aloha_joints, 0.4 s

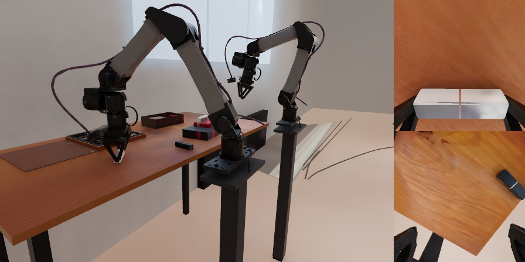R joints -3 74 56 -61 -8 -33, 246 -298 151, 20 13 -97, 52 -85 -1, 89. L joints 18 118 76 -48 0 -22, 349 423 19, 0 0 -100, 65 -76 0, 79. Camera -290 914 287, 54 -80 -24, -83 -56 0
[0.311, 2.065, 1.326, -0.831, 0.002, -0.389, 0.88, -0.048, 1.286, 0.982, -1.065, -0.143, -0.580, 0.99]

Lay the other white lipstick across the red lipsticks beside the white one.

[0.304, 2.022, 1.366, -0.914, 0.002, -0.394, 0.81, -0.048, 1.286, 0.982, -1.065, -0.143, -0.580, 1.00]
